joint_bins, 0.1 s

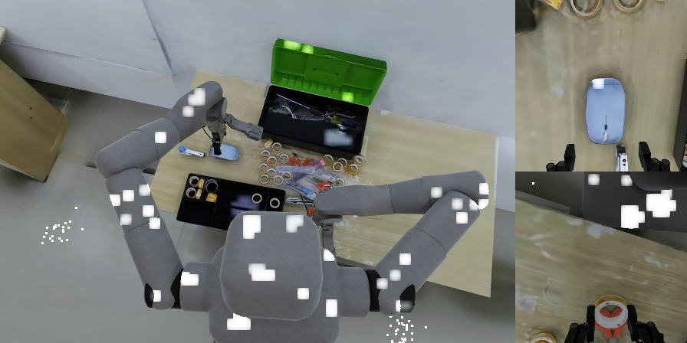R joints 92 45 -127 -129 -26 -5 61, 215 -155 44, -1 0 -100, -8 100 0, 34. L joints -103 26 128 -72 -35 25 -62, 495 178 99, 1 0 -100, -98 19 -1, 69. Camera -9 24 1211, 33 2 -94, 1 -100 -2

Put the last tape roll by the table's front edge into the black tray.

130 129 129 127 129 128 129 74 128 128 128 128 128 128 128 255
